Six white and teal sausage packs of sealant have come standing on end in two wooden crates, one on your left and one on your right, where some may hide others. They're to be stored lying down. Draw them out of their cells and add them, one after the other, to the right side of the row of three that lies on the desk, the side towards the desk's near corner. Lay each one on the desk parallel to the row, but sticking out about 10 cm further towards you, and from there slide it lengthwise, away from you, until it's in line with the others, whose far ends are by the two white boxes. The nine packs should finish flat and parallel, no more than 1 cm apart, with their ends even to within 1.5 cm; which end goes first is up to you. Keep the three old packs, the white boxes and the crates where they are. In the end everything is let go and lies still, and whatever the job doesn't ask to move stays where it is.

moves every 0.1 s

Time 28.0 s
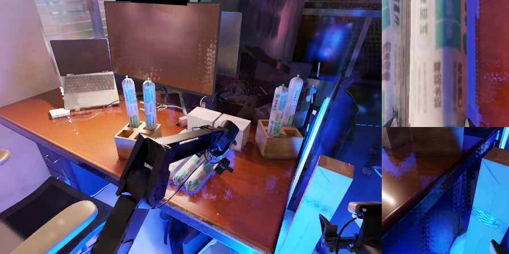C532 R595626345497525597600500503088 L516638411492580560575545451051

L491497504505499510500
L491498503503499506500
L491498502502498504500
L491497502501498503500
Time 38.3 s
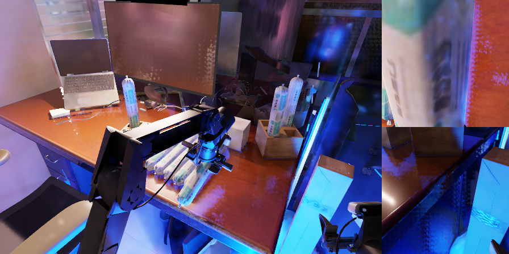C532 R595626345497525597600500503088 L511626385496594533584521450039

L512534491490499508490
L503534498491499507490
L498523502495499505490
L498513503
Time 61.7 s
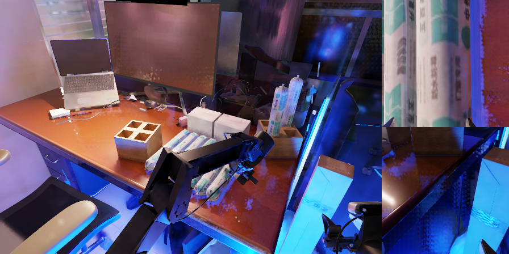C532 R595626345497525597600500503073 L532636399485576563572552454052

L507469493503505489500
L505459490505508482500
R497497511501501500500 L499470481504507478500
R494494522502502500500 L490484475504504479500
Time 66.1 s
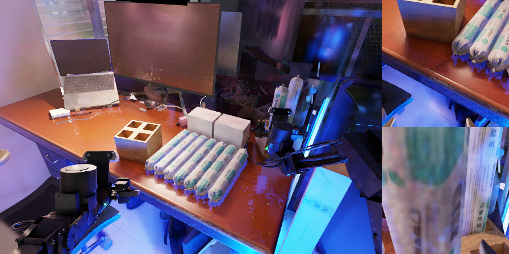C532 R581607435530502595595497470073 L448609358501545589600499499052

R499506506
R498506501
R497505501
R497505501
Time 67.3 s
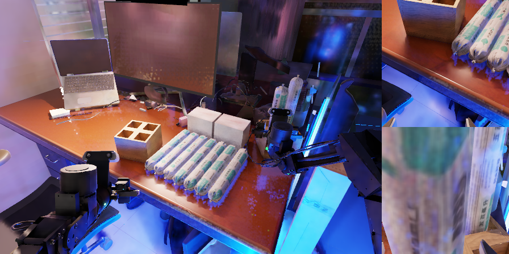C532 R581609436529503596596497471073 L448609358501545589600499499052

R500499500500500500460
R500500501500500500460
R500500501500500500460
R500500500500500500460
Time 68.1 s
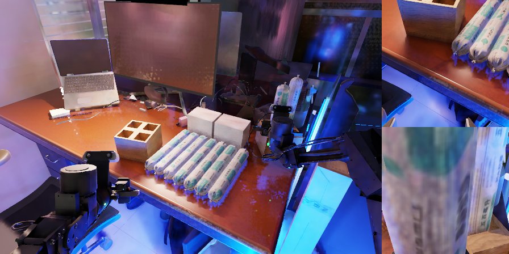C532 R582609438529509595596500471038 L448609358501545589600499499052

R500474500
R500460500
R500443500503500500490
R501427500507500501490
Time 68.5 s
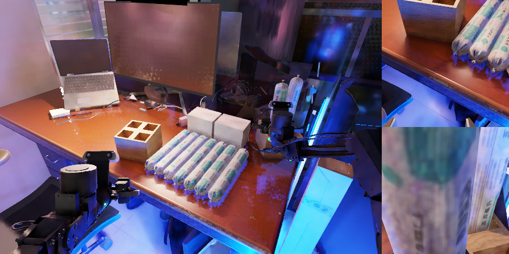C532 R582606438528518594596496473038 L448609358501545589600499499052

R502412499510501502490
R502407499512501502490
R503413498511501502490
R503419498510501502490
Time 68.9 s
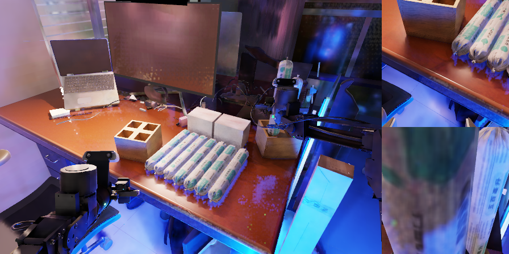C532 R582586440528517595596497473038 L448609358501545589600499499052

R496433488506502504490
R489443477504502506490
R480472466499502508490
R476495460497502510490
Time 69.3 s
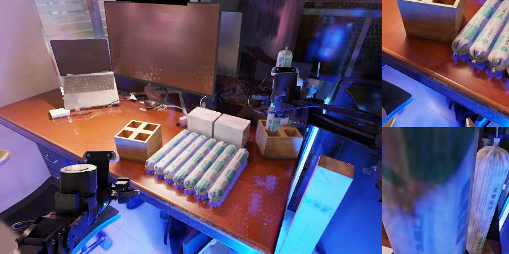C532 R575580432527526593596498473038 L448609358501545589600499499052

R476510457494503512490
R477515458492504513490
R478511458491505514490
R478508459491507514490
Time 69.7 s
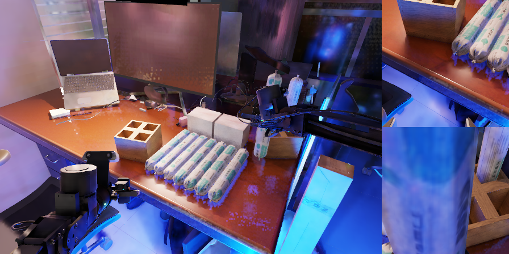C532 R563596415522549584596504472037 L448609358501545589600499499052

R478509459489507514490
R477512458487507514490
R475511458486507515490
R474511460485506516490
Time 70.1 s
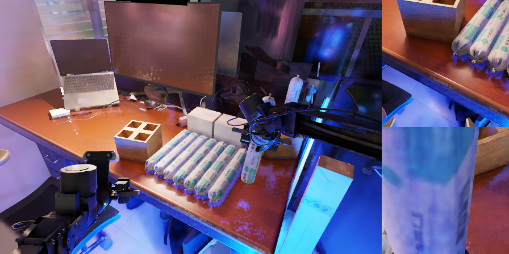C532 R552607397516572567593511466038 L448609358501545589600499499052

R473514461484506516490
R473519461483506515490
R472521460482505514490
R470521461482504514490
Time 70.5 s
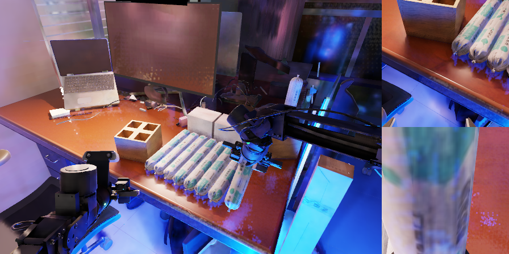C532 R541618380504590544589517457038 L448609358501545589600499499052

R474525468483504513490
R478531473483503513490
R488536485486503510490
R493536494489502509490
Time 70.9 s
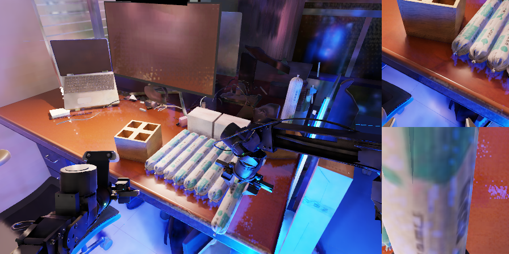C532 R534634369492598520585517450038 L448609358501545589600499499052

R497524504496502506490
R498514506500501504490
R498507506503500503490
R499509506503500501490
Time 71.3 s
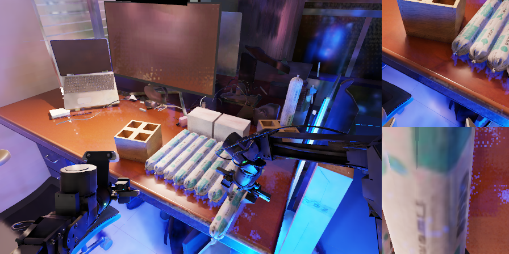C532 R533641369487598516583519448039 L448609358501545589600499499052

R501505505
R501500505503500499462
R502497504502500499461
R502497504502500499461
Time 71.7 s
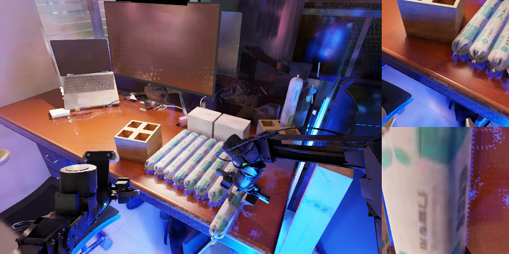C532 R533643369487598516583520448040 L448609358501545589600499499052

R502497504
R502496504
R502497503
R502497503
R502497503
R502497503
R502498502
R501498501
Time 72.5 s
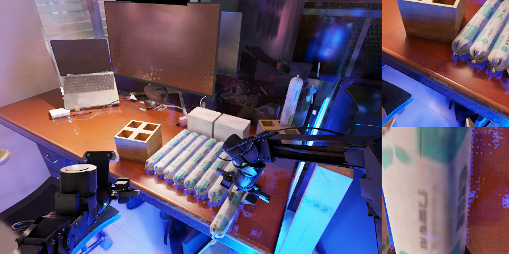C532 R533643370488598517583520448040 L448609358501545589600499499052

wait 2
R501500504501501500490
R503502507502501499490
R505502511503501499490
R506503514504501498490
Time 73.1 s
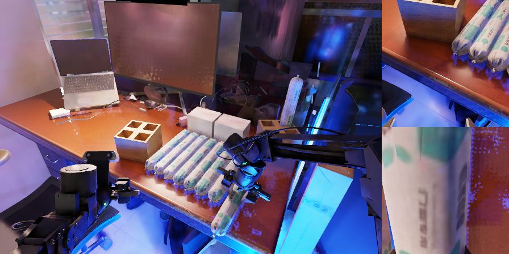C532 R534642372489597520583520448040 L448609358501545589600499499052

R508503516504501498490
R508503516504501497490
R510503517504501497490
R510502518505501497490
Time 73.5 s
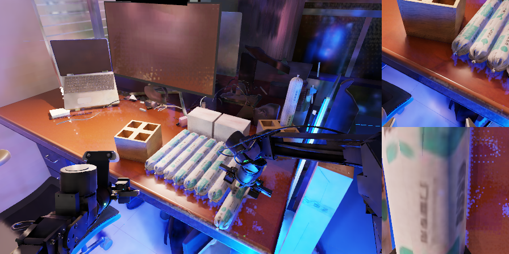C532 R537643377491597524583520448040 L448609358501545589600499499052

R510503518505502497490
R509502518505502497490
R509502518504501497490
R509502518504501497490
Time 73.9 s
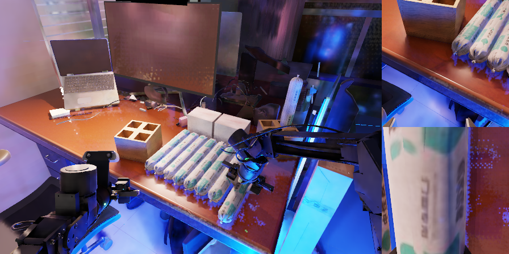C532 R541643382495596528583520448040 L448609358501545589600499499052

R510502518505501497490
R509501518505501497490
R509501518505501497490
R509501518505502497490
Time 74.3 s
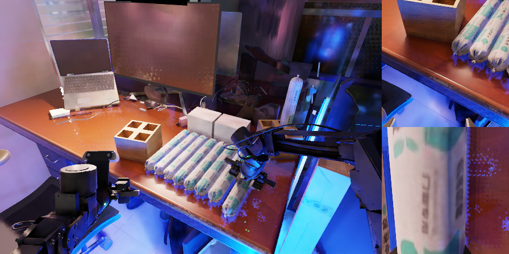C532 R544643388498595532583520448040 L448609358501545589600499499052

R509501519505502498490
R509501519505501498490
R506501514504501498490
R503501508503501499490
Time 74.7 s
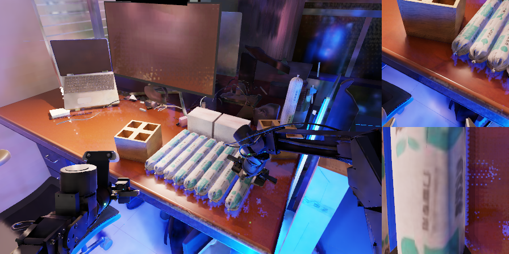C532 R547643392500593536583520448040 L448609358501545589600499499052

R501502504
R499501503
R499501503
R500502503
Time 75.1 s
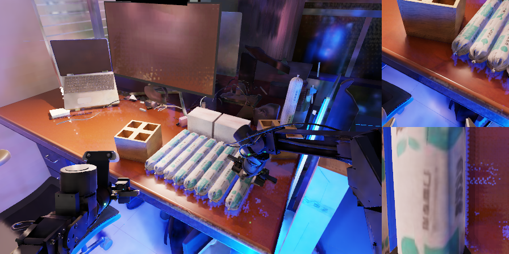C532 R547643393501593537583520448040 L448609358501545589600499499052

R500501503
R500501502
hold
hold
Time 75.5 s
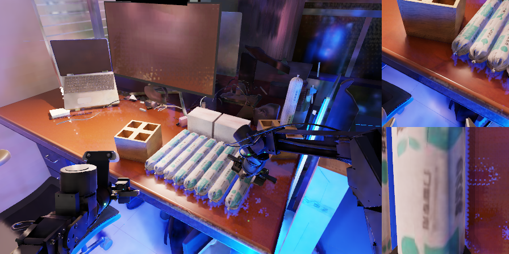C532 R547643393501593538583521448040 L448609358501545589600499499052

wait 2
R500497499501500503514
R500493499504500507513
R498489500506500511511
R495491497505498515500
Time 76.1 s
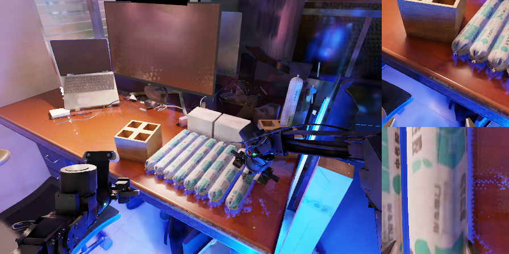C532 R549640395495589546580531449052 L448609358501545589600499499052

R489497497503497515500
R484500499503497514500
R481503500503497513500
R480503500503497513500
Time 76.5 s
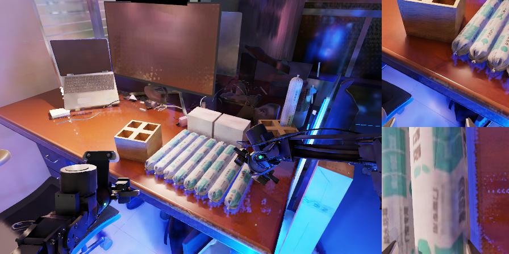C532 R547638397486583554576544452052 L448609358501545589600499499052

R483503497500496510500
R486503494497496508500
R489504492496496506500
R490505492496496505500
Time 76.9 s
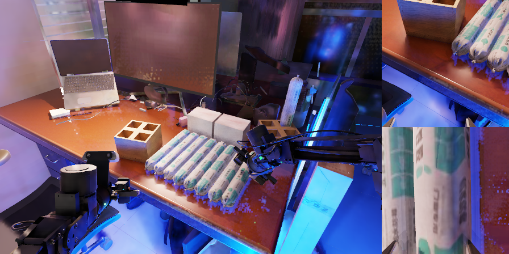C532 R546638398483581556574548453052 L448609358501545589600499499052

R490505492496496504500
R490505492496496504500
R490505492496496504500
R491504492496496504500
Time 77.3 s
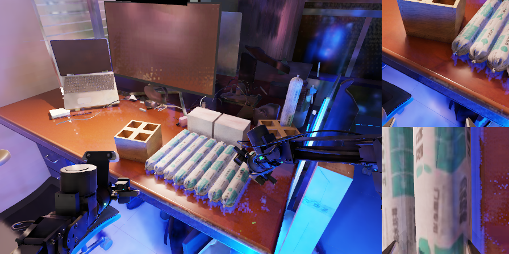C532 R546638398482581555574549453052 L448609358501545589600499499052

R491504493497497503500
R492503494498497502500
R495501498
R500499502
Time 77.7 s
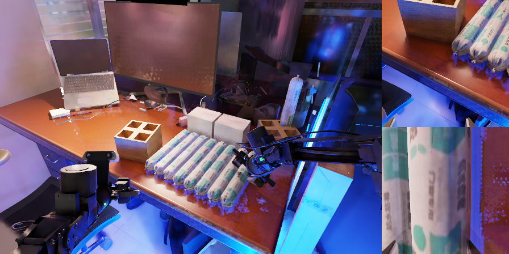C532 R543640396478583552574549453052 L448609358501545589600499499052

R501499502
R501498502
R501499502
R501499502
R501499502
R501499502
R501499502
R501499502
R501499502
R501499502
R501499502
R501499502
R501499502
R504497500500501500520
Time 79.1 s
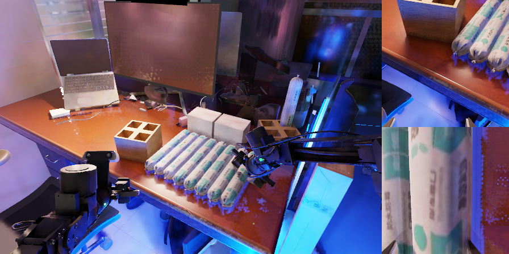C532 R543639396477582553574550454056 L448609358501545589600499499052

R506496498500501500520
R510489495500501498511
R513484492499502495500
R510473488500505487500
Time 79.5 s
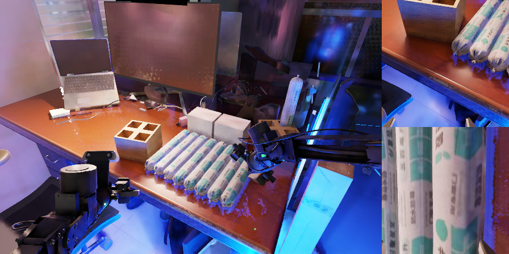C532 R543633397478580556573552455072 L448609358501545589600499499052

R507466485501508481500
R522475498506507479500
R543487514509505480500
R559493529513504478500
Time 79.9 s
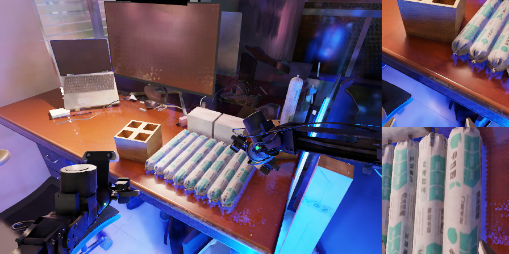C532 R549623400497575566580542457072 L448609358501545589600499499052

R560489534517502477500
R558486536518502476500
R557486536518502476500
R556486536518501476500
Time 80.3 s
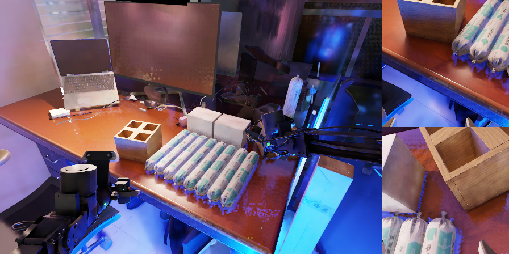C532 R568616415513554583588531465072 L448609358501545589600499499052

R555489536517501476500
R554489537517501477500
R552488537518502477500
R547491540517502478500
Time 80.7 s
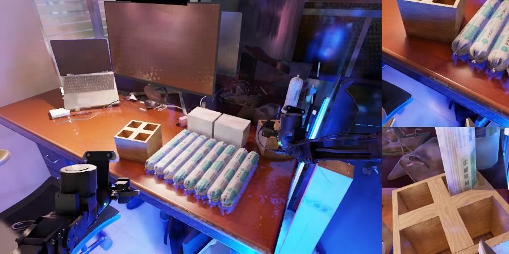C532 R587611430525527593594516470072 L448609358501545589600499499052

R541492543517501478500
R530495539514500481500
R522496533511500484500
R512500518505501491500
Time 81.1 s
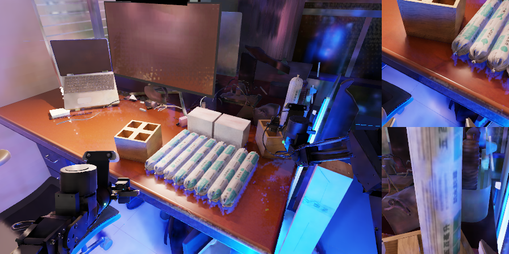C532 R597609444528503596596502472072 L448609358501545589600499499052

R506503505500501495500
R504504500498501498500
R504505499497501499500
R504506499497501499500
